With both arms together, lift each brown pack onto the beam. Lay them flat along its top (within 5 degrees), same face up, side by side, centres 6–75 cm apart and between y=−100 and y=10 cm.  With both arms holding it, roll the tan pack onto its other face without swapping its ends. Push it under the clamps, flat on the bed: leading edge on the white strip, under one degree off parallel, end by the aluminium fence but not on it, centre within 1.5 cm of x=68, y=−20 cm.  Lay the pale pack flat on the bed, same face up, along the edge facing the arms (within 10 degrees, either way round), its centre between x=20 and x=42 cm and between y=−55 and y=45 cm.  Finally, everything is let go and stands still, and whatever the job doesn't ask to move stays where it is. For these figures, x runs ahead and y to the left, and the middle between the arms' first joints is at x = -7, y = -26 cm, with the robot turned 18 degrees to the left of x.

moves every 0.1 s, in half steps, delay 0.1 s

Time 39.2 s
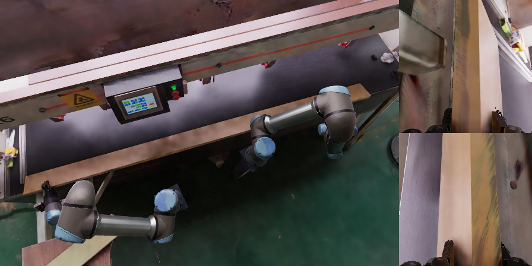C571 R735844427513552584516583446040 L267843286440552561483417554039

R499468509500500500460 L496466508501500502461
R498468511501500497463 L495466510501500502463
R498468511501500497464 L496468512500500500464
R497472514495500498467 L496470517496500500467
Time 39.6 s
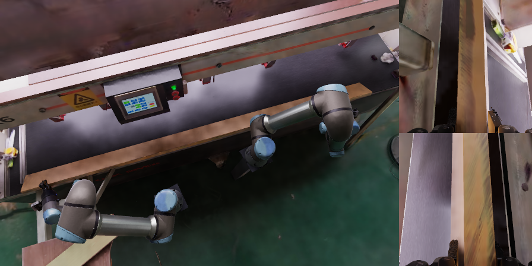C571 R734839429513552584516583446032 L266839288439552561483417554032

R496474518490500495469 L493470520489500498468
R496478518488500496470 L494474519489500498470
R496480517487500494507 L494478517486500497507
R497484516485500495508 L495480515486500497507
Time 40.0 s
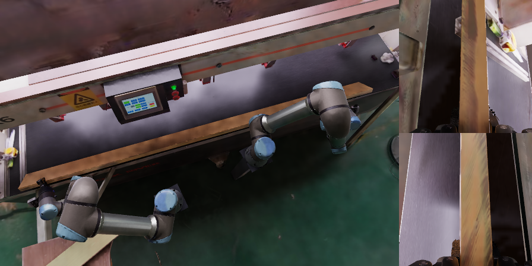C571 R733836432514557581517579441028 L265835290440557557481421559029

R499486513490500495508 L496484512489502498507
R500490506497500497506 L498488507
R500494500 L497492503
R500494500 L499492503
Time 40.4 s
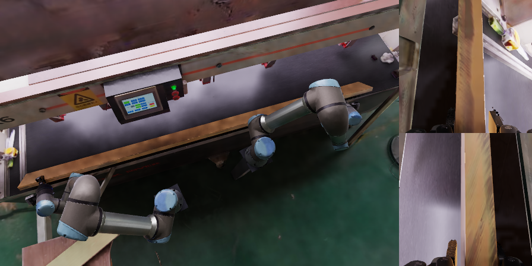C571 R733835433516560578519576438036 L265834292442560554481425563036

R500496500 L498492501
L498494501
L498494501
L498494501
L498494501
L498494501
L498494501
L500496500
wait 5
R500498504494500500500 L500494504496500500500
R498496507489500498500 L496492508489500498500
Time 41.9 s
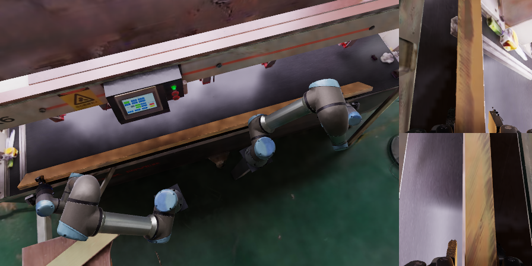C571 R733834433516561578519576437036 L265833292442560554481425563036

R496492517476500494500 L494488517478500493500
R493490520469500490500 L493486522470500490500
R490486530462498489500 L490482530462500489500
R489486532459500488500 L490484531459500488500
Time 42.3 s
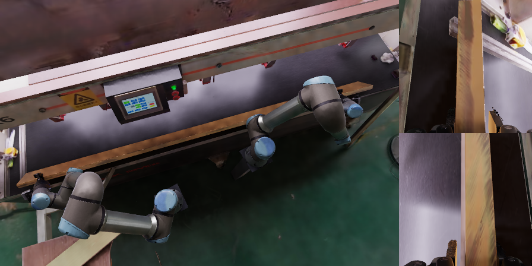C571 R732832436519573566522562425036 L264831295445572543477438575036

R488486537457500488500 L489486538457500488500
R487486539457500488500 L490488540458500486500
R486488542457498488500 L489492545456500486505
R485490544459498488505 L487496545456500486505
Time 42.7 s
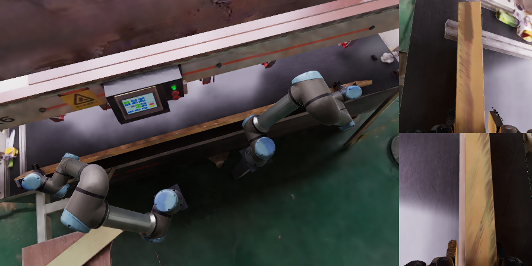C571 R730829443525586545527538411036 L261828302451584522473462588036

R486496542459500488505 L488500543456500486505
R487498539457500488505 L489506538456500486500
R489506532460500490500 L493510533461500487500
R489506528462500489500 L493512528463500488500
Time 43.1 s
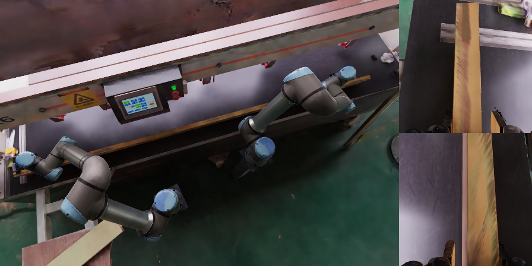C571 R728828450533592521529512405041 L259827310457590499472488595041

R491508521471500492500 L497512520472500489500
R493506515479500495500 L497512516478500491500
R496506506489500500500 L500512506489500493500
R497506503 L501512502495500498500
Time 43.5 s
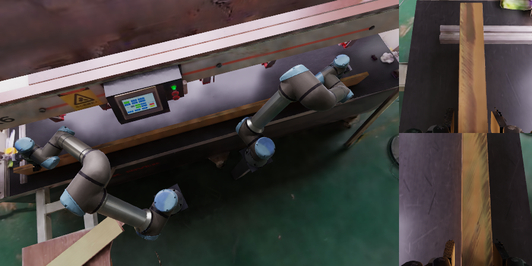C571 R727828453537593508529497404041 L258827313461591486472503596041

R497506499 L504512499
R498506501 L504510499
R497508499 L504508499
R497508499 L502506499
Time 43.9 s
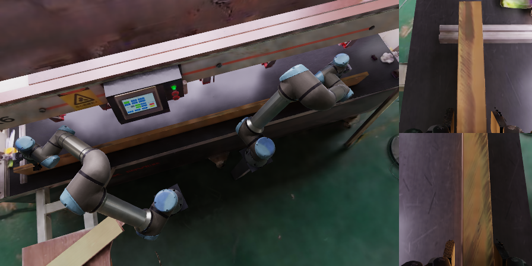C571 R727828453536593508529497404041 L258828313461591486472503596041

R497506499 L502506499
R497508499 L502506499
R497508499 L504508499
R497508499 L504508499
R497506499 L504508499
R497506499 L502506499
R497506499 L502506499
R498506501 L502506499
R498506501 L502506499
R498504501 L502506499
L502506499
L502504499
hold
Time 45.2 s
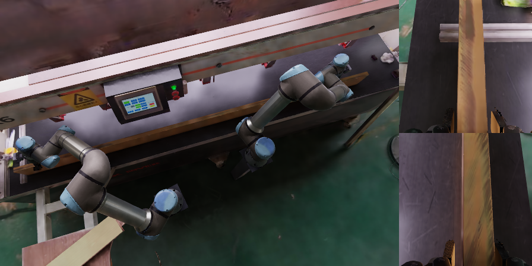C571 R727828453536593508529497404041 L258828313462591486471503596041

hold
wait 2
R500502500500500500460 L500500500499500498460
R500502500500500500460 L500500500499500498460
R500500500500500500460 L498500501500500500460
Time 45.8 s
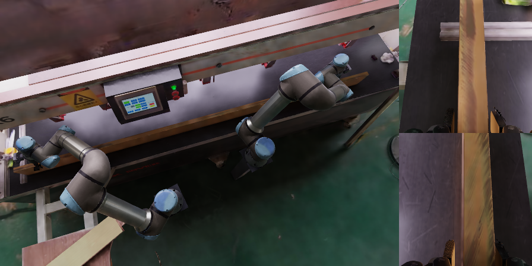C571 R727829453536593507529496404028 L259828313463592485471504596028

R500500500500500500472 L498500501501500502471
R500500500500500500472 L498500501501500502471
R500500500500500500472 L497500499500500500471
hold
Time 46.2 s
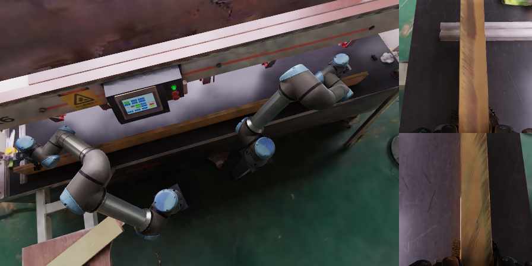C571 R727829453536593507529496404028 L259828313462591485471504596029

hold
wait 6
R500496500 L498494501
R500492500 L498490501
R500486500 L498486501
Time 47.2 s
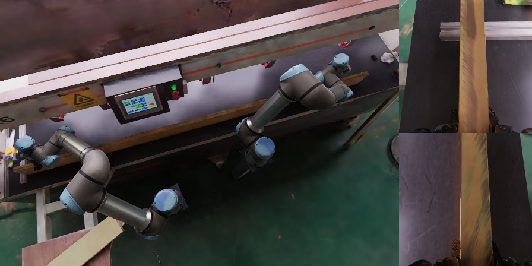C571 R727829453536593507529496404028 L259828312463592485471504596029

R500480500 L498480501
R504480492 L500478494
R505482485 L504478488
R508486476 L505482479
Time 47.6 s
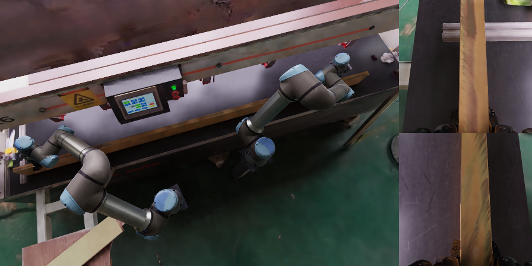C571 R727827452536593507529496404028 L259827311463592485471505596029

R509488473 L507486474
R508490471 L507488472
R507490480 L506488481
R506490483 L503488484
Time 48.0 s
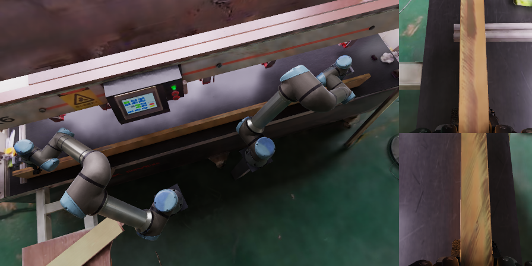C571 R729827447536593507529496404028 L261827306463592484471505596029

R506490483 L504488483
R507490478 L505488479
R507490480 L504488482
R506490483 L503488486
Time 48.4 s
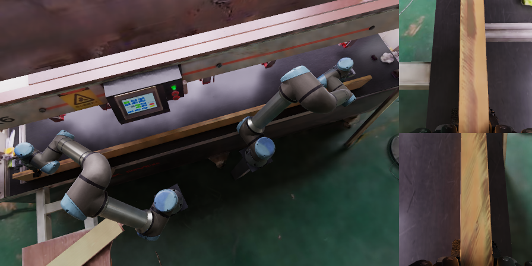C571 R730827444536593507529496404028 L262827302463592485471505596029

R505492485 L501488487
R505490485 L502486489
R504492488 L502488489
R506490487 L503488490
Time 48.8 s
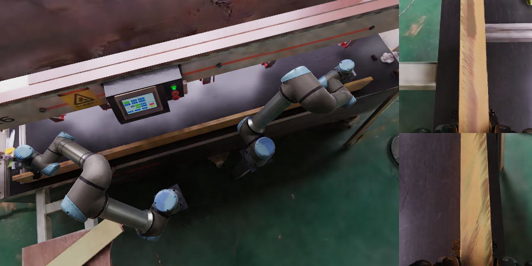C571 R731827441536593507529496404028 L263827299463592485471505596029

R503490490 L501488491
R503490490 L500488494
R504490492 L500488494
R504492492 L500488496
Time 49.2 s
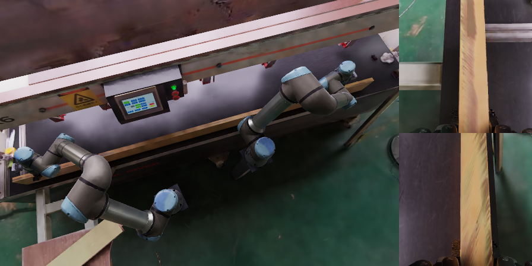C571 R731827439536593507529496404028 L263827298463592485471505596029

R504492492 L500488496
R502490495 L500488496
R502490495 L499488496
R502490495 L499488496
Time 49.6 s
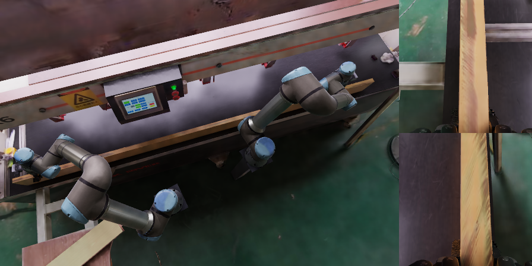C571 R732826438536593507529496404028 L264826296463592485471505596029

R502492495 L499488498
R503490497 L499488498
R503490497 L499488498
R502492495 L499488496
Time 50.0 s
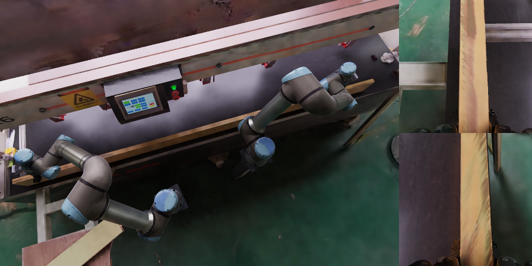C571 R732827437536593507529496404028 L264826295463592485471505596029

R502492495 L499488496
R502492495 L499488496
R502490495 L499490498
R502490495 L499488498
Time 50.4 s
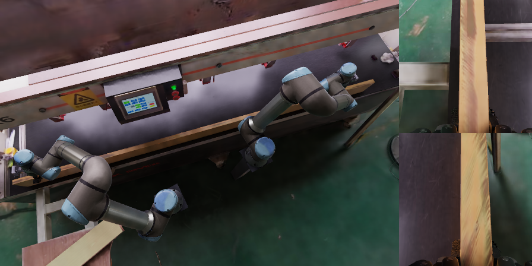C571 R732827436535593507529496404028 L264827294463592485471505596029

R503490497 L499488498
R502490499 L498488501
R502492499 L498490501
R500492500 L497488503
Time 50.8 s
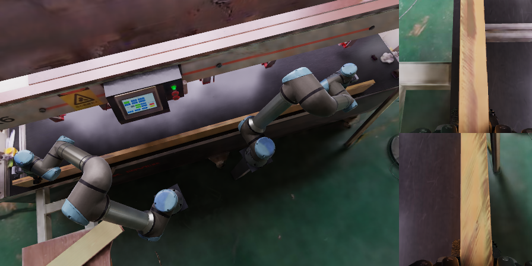C571 R732826435536593507529496404028 L264826294463592485471504596029

R500492500 L497488503
R500490500 L497488503
R500490500 L497488503
R500490500 L497488503
R500492500 L497488503
R500492500 L497488503
R500492500 L497488503
R500492500 L497488503
R500492500 L497488503
R500492500 L497488503
R500496500 L497492503
R500500500 L497496503
R501504502501500497514 L498502505501500502514
R500508504501500497508 L498506505501500502507
R498508511494500496508 L496506512494500500507
R495508515485500495500 L493504515486500497500
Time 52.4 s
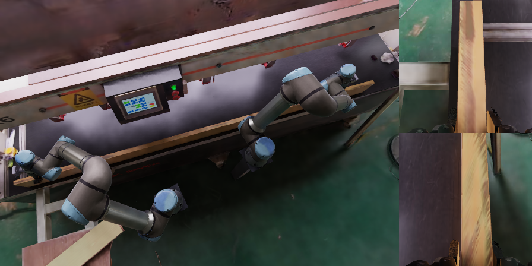C571 R732827436537593507528496404037 L264827294462591484471505596038

R494506519471500492500 L493504522471500492500
R493504522464500490500 L492502524464500490500
R493500522462498484511 L492500524461502493511
R494498519467496480511 L491498521463504497511
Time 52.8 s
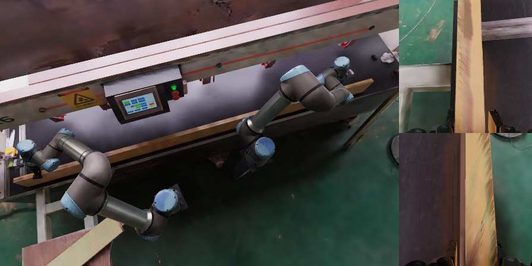C571 R731828440543590489528475407036 L263828298467588466472526593036

R493498522476492471518 L489496523466508511518
R495498527484488463507 L488498526469510520508
R493502528487484460506 L489500528471514526507
R494502524488482462500 L489500523470514522500
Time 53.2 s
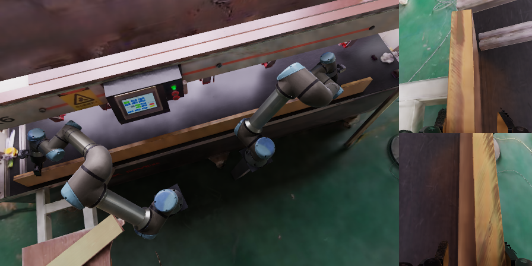C571 R731828444562577482526458413054 L261828302457576451474541587054

R493504522487482464500 L491500522467516521500
R493502522486482463500 L491502522467516521500
R492506524480486469500 L490506525467514515500
R493510526476490475500 L489510528469510508500
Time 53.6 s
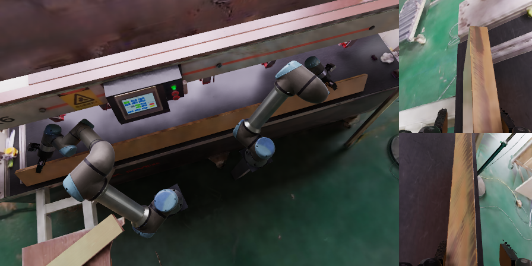C571 R729828448579559483524445420054 L260828307443558442476556580054

R494510524477494483500 L490510525473508502500
R493512522477498489500 L492510524474506499500
R493512522476502494500 L491510522475504497500
R492516524473504495500 L490514525474502495500
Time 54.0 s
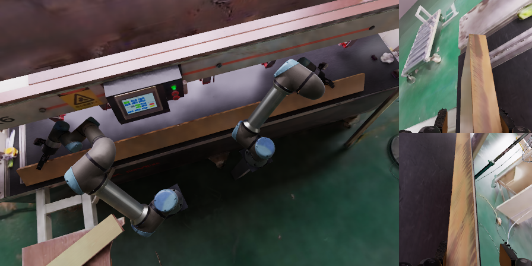C571 R728831453584550477521431430054 L258831311441548435479569569054

R493518522478506498500 L491516522479500495500
R494522517483506500500 L491518522484500497500
R494522517486508503500 L493520522489500498500
R496514512490506502500 L493514515493500498500
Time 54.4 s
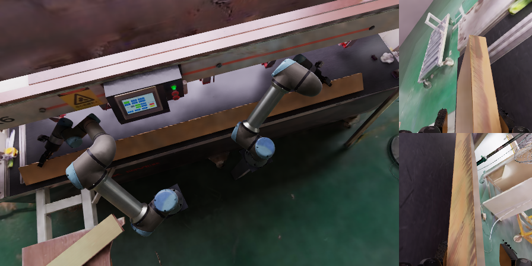C571 R727835456583546468519423439054 L257835315442542430482577561054

R498512511496506501500 L494514513
R497514510 L493514511
R498518511503502501500 L494518513503500501500
R498516511501502502500 L496516512
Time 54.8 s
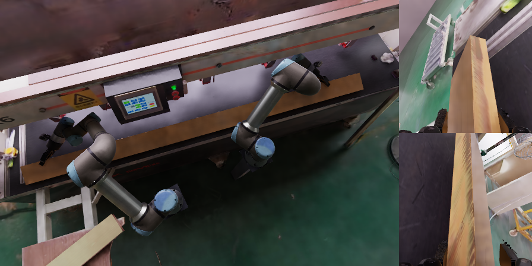C571 R726838458581547465518422440054 L256838317443541429482578560054

R498512511506502504500 L496514512508500504500
R496510512510502503500 L494512513510500505500
R496510512514500503500 L494510513513500506500
R499506509511500502500 L495508510512500504500
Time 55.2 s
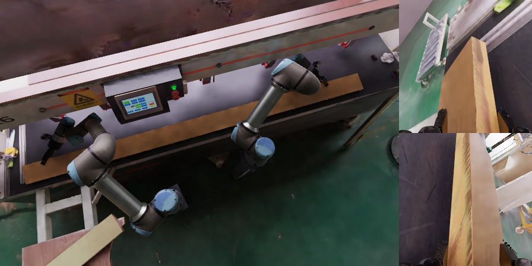C571 R725842461580550466520426436054 L256841319442544431481574564054

R499500509511500502500 L495504510510500503500
R499494509509500501500 L495498510510500503500
R500500500500500500500 L500500500500500500500
R500500500 L500500500500500500500
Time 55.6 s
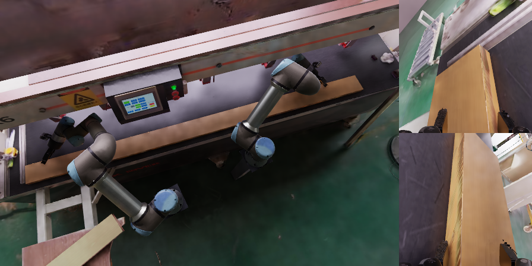C571 R725842462579553469521429432054 L255842321441546434480571568054

R500508496
hold
hold
hold
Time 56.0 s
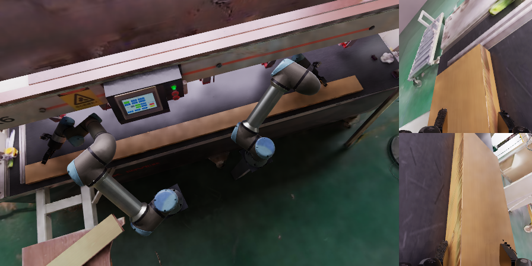C571 R725843462579552468521428434054 L255841321441546434480571567054

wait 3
R499492503504500499500 L498492505504500500500
R497484510508498499500 L497482510508500504500
R498480507527494498500 L498480507523502511500
R500480504544492498500 L498484501537504518500
R501482497557490498500 L500490496548504520500
R502482499559490497500 L500490496551504521500
